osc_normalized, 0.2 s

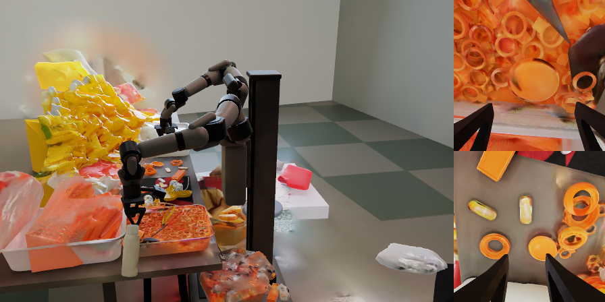R 322 -235 141, 1 0 -100, 97 23 1, 33. L 429 437 105, 1 0 -100, -21 98 0, 74. Base. Camera 279 1784 833, -12 -93 -34, -99 12 0

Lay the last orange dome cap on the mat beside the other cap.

[-0.001, 0.002, 0.010, 0.000, 0.000, 0.000, 0.23, 0.002, -0.002, 0.001, 0.000, 0.000, 0.000, -0.66, 0.000, 0.000, 0.000]
